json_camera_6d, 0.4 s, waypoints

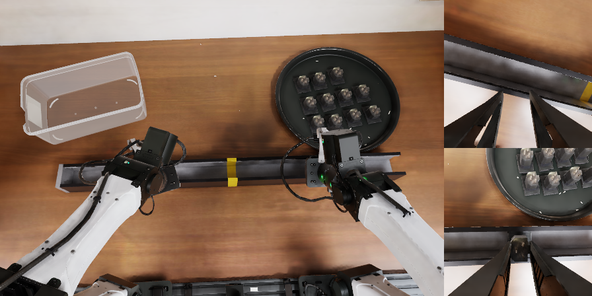R 242 41 747, 4 -14 99, 100 -4 -5, 30. L -157 81 742, -8 12 99, 95 -30 11, 39. Camera 792, -1 -36 -93
{"right": {"position": [0.242, 0.041, 0.747], "rotation": [-0.045, -0.990, -0.134, 0.998, -0.039, -0.047], "gripper": 0.030}, "left": {"position": [-0.157, 0.081, 0.742], "rotation": [-0.308, -0.947, 0.093, 0.948, -0.297, 0.112], "gripper": 0.039}}

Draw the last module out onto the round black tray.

{"right": {"position": [0.325, 0.027, 0.743], "rotation": [-0.100, -0.981, -0.166, 0.995, -0.097, -0.027], "gripper": 0.026}, "left": {"position": [-0.158, 0.096, 0.751], "rotation": [-0.297, -0.943, 0.148, 0.951, -0.279, 0.133], "gripper": 0.039}}
